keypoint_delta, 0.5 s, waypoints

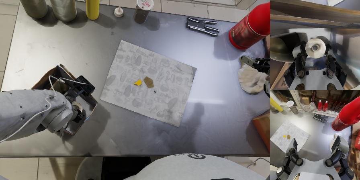R 544 588 322, -24 58 78, 96 3 28, 120. L -72 833 145, 17 97 19, 76 -1 -65, 60. Camera 867, 19 94 27, 98 -19 0

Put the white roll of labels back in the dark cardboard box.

L500502502511500490489500510
